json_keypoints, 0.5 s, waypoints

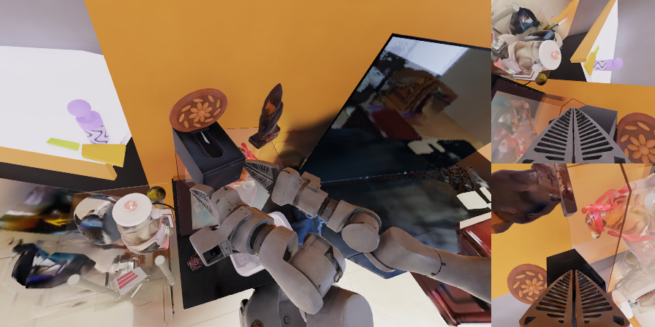R 559 330 420, 74 64 -22, -34 7 -94, 2. L 477 484 419, 73 46 -51, 41 30 86, 0. Camera 204 486 888, 59 -25 -77, -16 -97 19
{"right": {"points": [470.4, 253.6, 446.4, 562.6, 329.3, 429.8, 555.1, 330.8, 409.3]}, "left": {"points": [389.9, 429.2, 480.8, 481.3, 487.2, 428.0, 473.0, 481.2, 410.9]}}

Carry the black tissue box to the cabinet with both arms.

{"right": {"points": [519.0, 256.1, 470.8, 613.2, 335.0, 458.4, 591.6, 330.9, 404.4]}, "left": {"points": [414.2, 495.5, 500.2, 517.3, 517.2, 441.9, 507.3, 511.4, 425.5]}}
